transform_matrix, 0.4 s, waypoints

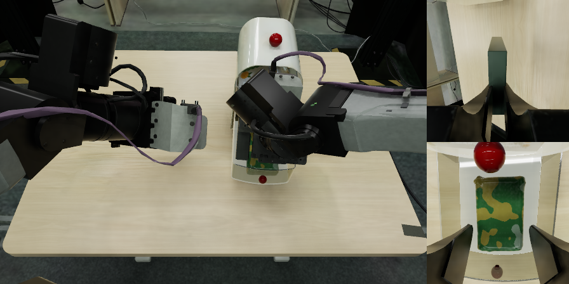R 308 -19 70, 66 -1 -75, -6 -100 -3, 73. L 289 181 184, 53 -54 -66, -75 5 -65, 12. Camera -39 93 563, 60 -1 -80, 0 -100 1
right matrix: 0.752 -0.060 0.656 0.308 -0.068 -0.998 -0.013 -0.019 0.656 -0.034 -0.754 0.070; gripper: 0.073
left matrix: -0.387 -0.754 0.531 0.289 -0.842 0.055 -0.536 0.181 0.375 -0.655 -0.656 0.184; gripper: 0.012

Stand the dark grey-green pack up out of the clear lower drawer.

right matrix: 0.768 -0.081 0.635 0.319 -0.059 -0.997 -0.057 -0.017 0.637 0.006 -0.771 0.047; gripper: 0.066
left gripper: 0.000
